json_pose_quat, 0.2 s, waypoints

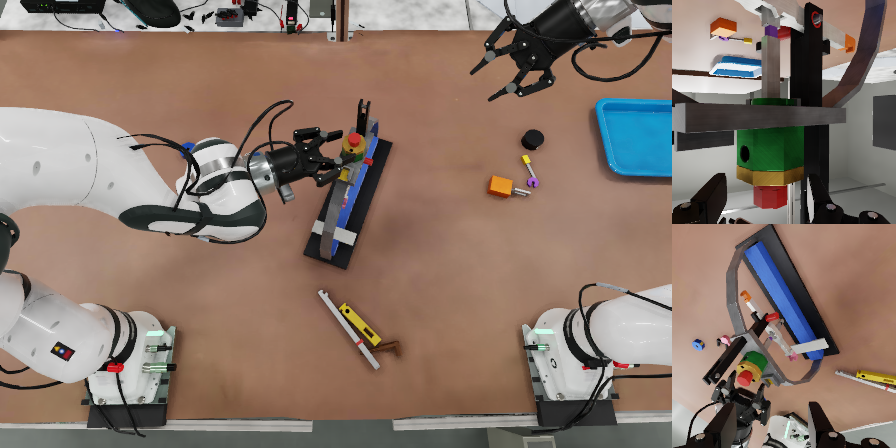R 414 -242 453, -10 61 -79, -73 -58 -35, 54. L 386 11 288, 42 -90 -14, 91 42 -1, 60. Camera -88 36 1046, 36 0 -93, -1 -100 0
{"right": {"position": [0.414, -0.242, 0.453], "rotation": [0.274, -0.872, 0.366, 0.175], "gripper": 0.054}, "left": {"position": [0.386, 0.011, 0.288], "rotation": [0.553, 0.404, 0.637, -0.355], "gripper": 0.060}}

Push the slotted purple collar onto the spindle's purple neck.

{"right": {"position": [0.430, -0.296, 0.389], "rotation": [0.195, -0.913, 0.315, 0.171]}, "left": {"position": [0.382, 0.069, 0.318], "rotation": [0.546, 0.496, 0.593, -0.321]}}
